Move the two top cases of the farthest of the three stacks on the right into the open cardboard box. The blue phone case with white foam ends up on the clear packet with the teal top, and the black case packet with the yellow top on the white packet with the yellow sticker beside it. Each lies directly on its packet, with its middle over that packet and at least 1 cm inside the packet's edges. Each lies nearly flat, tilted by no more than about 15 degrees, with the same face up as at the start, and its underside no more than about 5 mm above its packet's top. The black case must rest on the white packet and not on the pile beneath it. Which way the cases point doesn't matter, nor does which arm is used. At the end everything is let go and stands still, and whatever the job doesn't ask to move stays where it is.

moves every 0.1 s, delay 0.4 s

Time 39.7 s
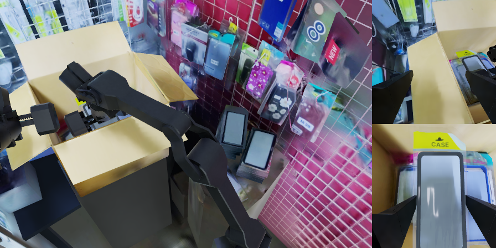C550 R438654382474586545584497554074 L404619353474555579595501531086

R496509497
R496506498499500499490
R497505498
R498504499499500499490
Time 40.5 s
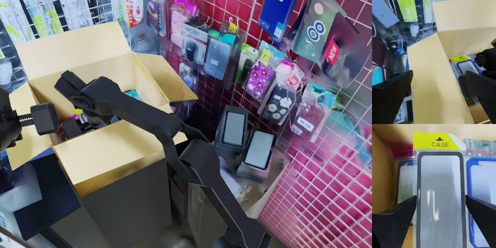C550 R435661380477588541584497555074 L404619353474555579595501531086

R499505500
R499506499499500499490
R499505499
R499504500499500499490
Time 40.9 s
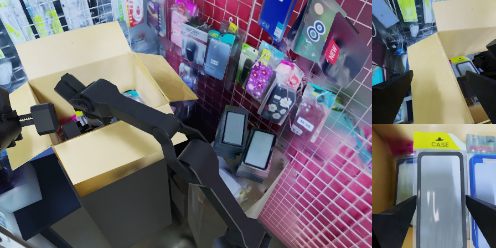C550 R434663380477589540584497555074 L404619353474555579595501531086

R499505500
R498504499
R499505499
R500503500
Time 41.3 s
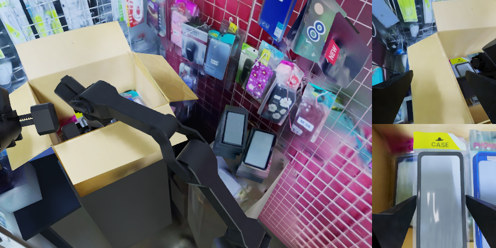C550 R434664379478589539584497555074 L404619353474555579595501531086

hold
hold
hold
R500500500499500500514
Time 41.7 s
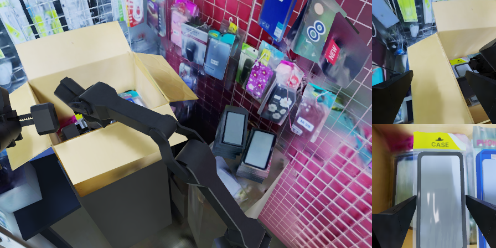C550 R434666379478590539584497555074 L404619353474555579595501531086

R500500500499500500513
R499500499499500500510
hold
hold
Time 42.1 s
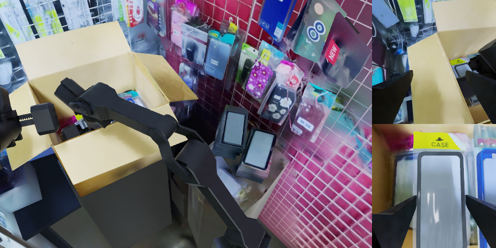C550 R434666379478590539584497555075 L404619353474555579595501531086

hold
hold
hold
R500490500502500501500
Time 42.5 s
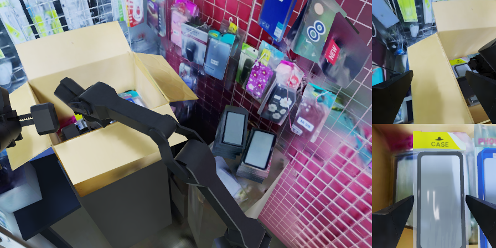C550 R434666379478590538584497555085 L404619353474555579595501531086

R501477500503500502500
R509463507505500504500
R518455512507500505500
R525450510507500505500
R527451503507500504500
R527449497507501504500
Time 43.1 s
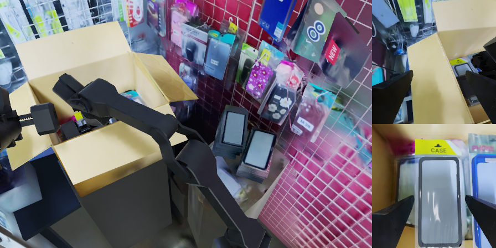C550 R434661379477589540584497554085 L404619353474555579595501531086

R526448494507501505500
R526449491508500505500
R526449489508500505500
R516470493505500503500
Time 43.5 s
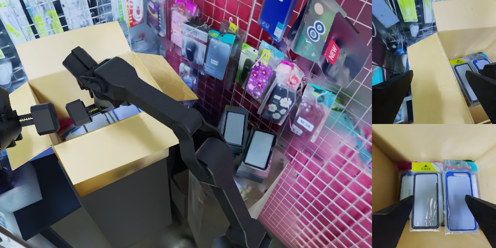C550 R443641382471582549584498554085 L404619353474555579595501531086

R506491498
R500502500
hold
hold
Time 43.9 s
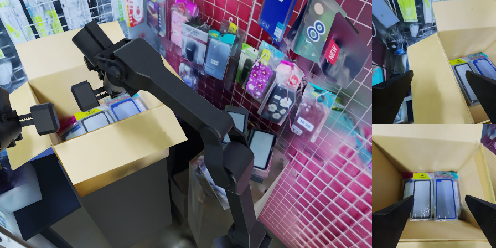C550 R452621379466575557584498553085 L404619353474555579595501531086

hold
hold
hold
hold
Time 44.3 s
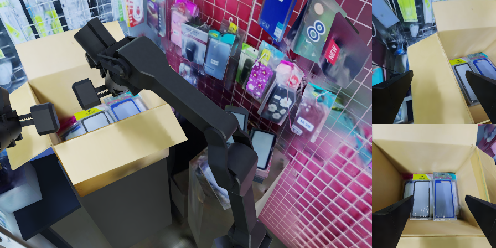C550 R453620379465574557585498553085 L404619353474555579595501531086

hold
hold
hold
hold
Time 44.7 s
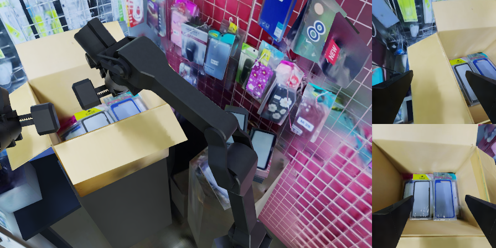C550 R453620379466574557585498553085 L404619353474555579595501531086

hold
hold
hold
hold
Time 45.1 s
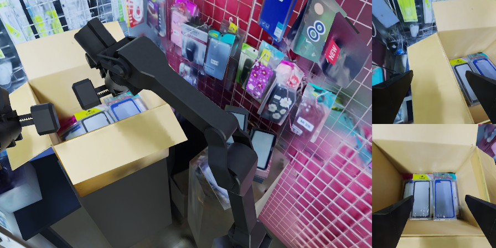C550 R453620379466574557585498553085 L404619353474555579595501531086

done
